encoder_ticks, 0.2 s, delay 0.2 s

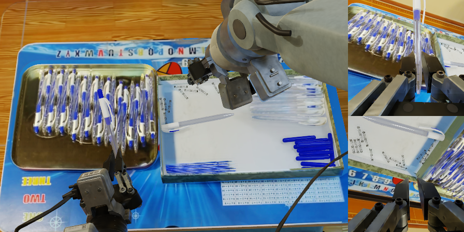R joints 47 71 -109 73 -47 34 0, 650 -58 99, 30 30 -90, -52 84 11, 12. L joints 51 -59 26 -114 -49 -4 -61, 517 74 79, 95 -1 -30, 9 -95 30, 9. Camera 88 -18 916, 51 0 -86, -1 -100 0
2585,2859,806,2873,1508,2433,2047,12,2632,1376,2345,754,1487,2001,1351,9

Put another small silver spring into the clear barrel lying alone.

2517,2921,785,2731,1528,2479,2019,12,2586,1453,2270,723,1312,2141,1366,0
